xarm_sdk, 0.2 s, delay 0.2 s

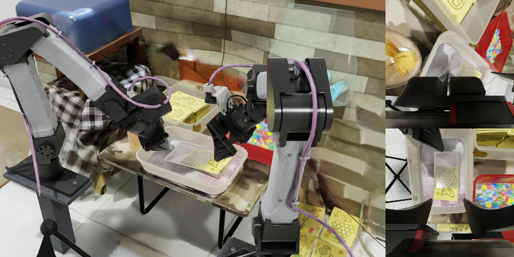R 245 -82 82, 0 68 -74, 100 -1 -1, 87. L 227 80 40, 74 -6 -67, 41 -75 52, 0. Camera -569 -419 721, 74 39 -55, 48 -88 1
right.set_servo_cartesian([245.2, -82.3, 82.2, -179.4, -42.6, 88.8])
right.set_gripper_position(845)
left.set_servo_cartesian([226.8, 79.5, 40.1, 142.0, -32.0, 51.0])
left.set_gripper_position(0)

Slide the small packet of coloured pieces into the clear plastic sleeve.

right.set_servo_cartesian([272.6, -83.2, 93.2, -175.5, -34.4, 85.7])
right.set_gripper_position(400)
left.set_servo_cartesian([227.1, 72.3, 53.5, 140.8, -31.0, 51.5])
